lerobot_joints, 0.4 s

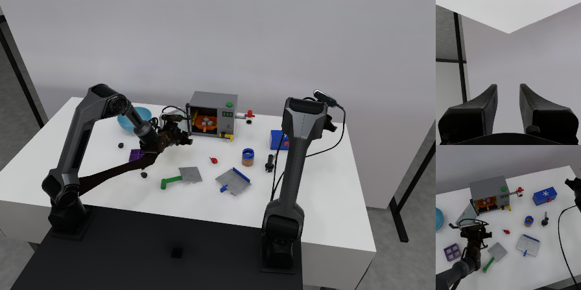R joints -12 118 -67 57 -27 -34, 518 -449 197, 75 -48 -45, 59 80 14, 23. L joints -34 129 -56 -28 -45 17, 463 87 94, 87 -19 -45, 25 97 7, 33. Camera -498 -229 888, 75 13 -65, 18 -98 0
{"right_j1.pos": -12.2, "right_j2.pos": 118.2, "right_j3.pos": -66.8, "right_j4.pos": 56.6, "right_j5.pos": -27.1, "right_j6.pos": -34.0, "right_grip.pos": 24, "left_j1.pos": -34.0, "left_j2.pos": 129.5, "left_j3.pos": -55.8, "left_j4.pos": -27.6, "left_j5.pos": -44.6, "left_j6.pos": 16.8, "left_grip.pos": 33}

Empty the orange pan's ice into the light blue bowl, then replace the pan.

{"right_j1.pos": -12.2, "right_j2.pos": 118.2, "right_j3.pos": -66.8, "right_j4.pos": 56.6, "right_j5.pos": -27.1, "right_j6.pos": -34.0, "right_grip.pos": 24, "left_j1.pos": -38.8, "left_j2.pos": 141.3, "left_j3.pos": -72.4, "left_j4.pos": -42.7, "left_j5.pos": -47.3, "left_j6.pos": 24.2, "left_grip.pos": 34}
